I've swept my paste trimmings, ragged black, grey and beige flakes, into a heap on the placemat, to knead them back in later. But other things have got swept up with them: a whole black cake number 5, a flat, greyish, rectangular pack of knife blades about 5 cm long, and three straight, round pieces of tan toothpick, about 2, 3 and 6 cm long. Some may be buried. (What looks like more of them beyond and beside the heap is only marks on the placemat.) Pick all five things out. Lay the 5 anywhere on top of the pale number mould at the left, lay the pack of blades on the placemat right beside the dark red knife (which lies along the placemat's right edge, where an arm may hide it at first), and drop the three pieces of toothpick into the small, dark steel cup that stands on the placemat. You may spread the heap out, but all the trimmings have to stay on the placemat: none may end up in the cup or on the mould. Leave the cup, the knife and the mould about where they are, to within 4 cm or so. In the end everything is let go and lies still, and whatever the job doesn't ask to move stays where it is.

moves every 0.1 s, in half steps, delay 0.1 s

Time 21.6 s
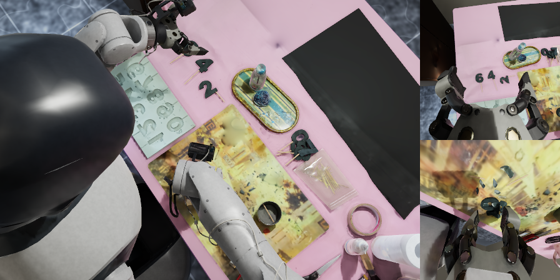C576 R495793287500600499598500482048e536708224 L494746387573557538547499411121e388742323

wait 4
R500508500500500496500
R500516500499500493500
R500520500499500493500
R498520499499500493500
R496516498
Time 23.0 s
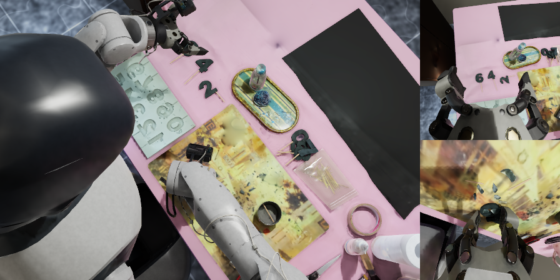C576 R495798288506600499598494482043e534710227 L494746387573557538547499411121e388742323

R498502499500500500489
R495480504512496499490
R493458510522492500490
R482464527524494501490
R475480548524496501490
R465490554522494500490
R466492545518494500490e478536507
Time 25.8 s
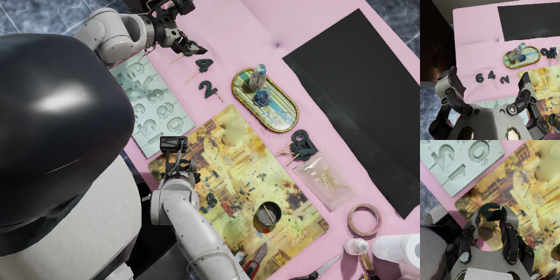C576 R482789308500587550600499502043e526721212 L493746389573557537546499411121e388742323

R480484566477476493490 L470502541
R478486565477476493490 L468502540
R479486563475476492490 L468502540
R477486562475476492490 L480502526
R479484563477476493490 L493502510
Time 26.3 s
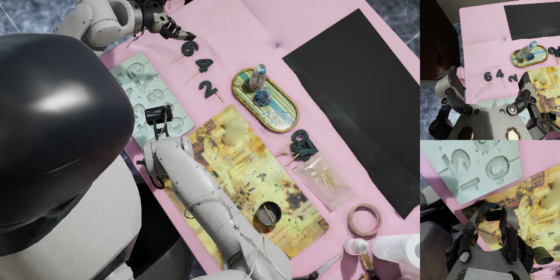C576 R477787320496597525597497524043e525718241 L486746398573557538546499411121e385741327

R478490561474476493490
R479494559475478492490e455452614
R477504553479482494490e452452601
R486516549484482492490
R488538537491490495490
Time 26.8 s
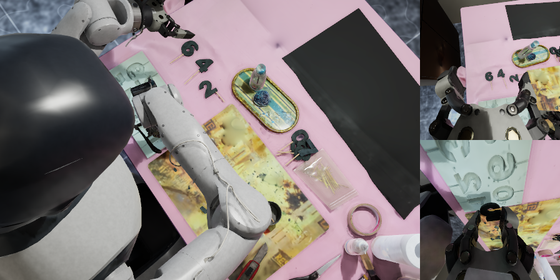C576 R471788333498600502590501543043e515711266 L485746399573557538547499411121e385741327

R488552528
R492540512e477496519
R494522504e492486516
R504506505502500496514
R504500502502502496508
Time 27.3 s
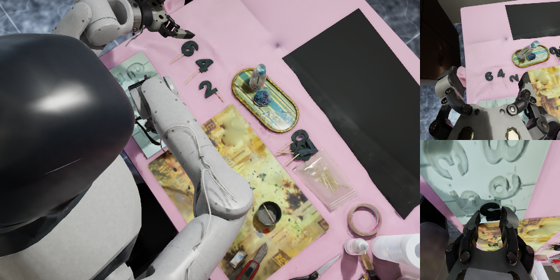C576 R469796337499600499589501546044e508710273 L485746399573557538547499411121e385741327

R503500504501502498505
R503500504
hold
hold
R501480503
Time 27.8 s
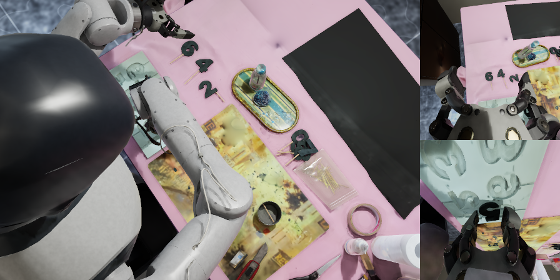C576 R470796337500600499589501545051e508709273 L485746399573557538547499411121e385741327

R499464502
R502462501
R506470501
R506476501e512468511
R504480500e510464512
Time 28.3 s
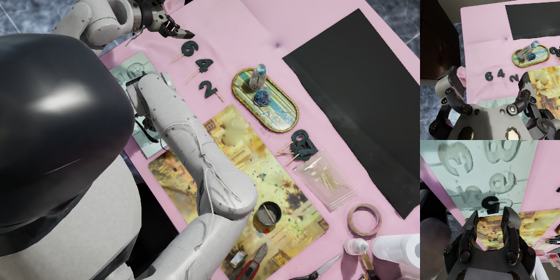C576 R469789337499600499589501546051e510706273 L485746399573557538547499411121e385741327

R510482503
R503484504
R500486500
R500484500e504474509
R500488500e503472511
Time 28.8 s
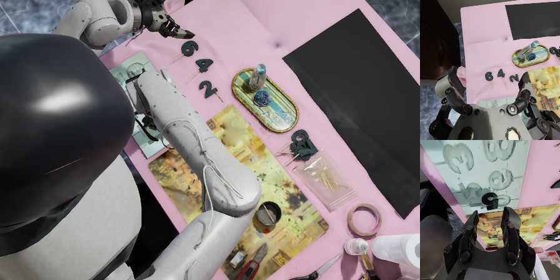C576 R469785337499600499589501545051e512701275 L485746399573557538547499411121e385741327

R507494504
hold
hold
hold
R514504478500486500470
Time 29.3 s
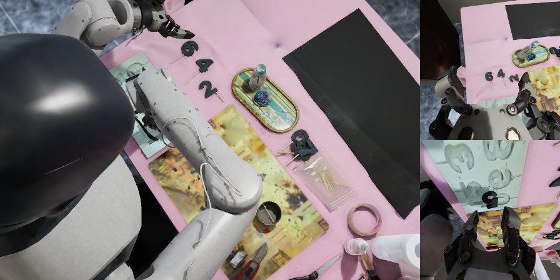C576 R470784337500600500589500545051e513698275 L485746399573557538547499411121e385741327

R527508456500472500470
R543512443498466499482
R543512443498466499500
R540512444501468498500
R541512442500468500500e541470467
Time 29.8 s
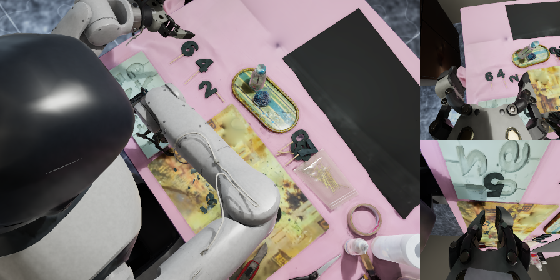C576 R475786326500600500575500566021e521695269 L485746399573557538547499411121e385741327

R542512440498466499500e538470465
R545510442499468497500
R525508464498482499500
R523510469498484499500
R521512468500478500500
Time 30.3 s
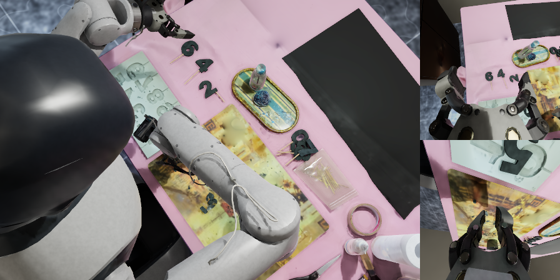C576 R483789315500600500556500583021e529691261 L485746399573557538547499411121e385741327

R525512464498480499500
R516506477498488499500
R514508482499490502500
R511510483499488502500
R514510482498490499500
